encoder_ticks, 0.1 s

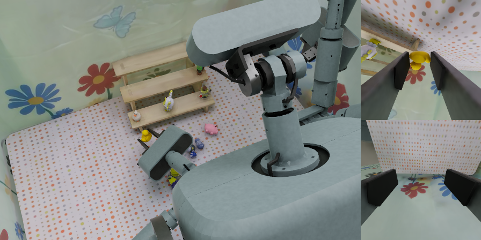R joints -14 109 -90 119 -33 -148 68, 400 -407 250, -3 -2 -100, 100 5 -4, 88. L joints -132 -98 161 -94 59 90 83, 463 98 89, 79 18 -59, -40 88 -26, 37. Camera -35 187 1004, 48 -20 -85, -37 -93 0
1888,3284,1027,3402,1668,360,2819,88,541,934,3881,979,2721,3077,2996,37

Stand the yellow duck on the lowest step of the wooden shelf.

1888,3284,1027,3402,1668,360,2819,88,514,915,3845,1116,2838,2948,3027,26
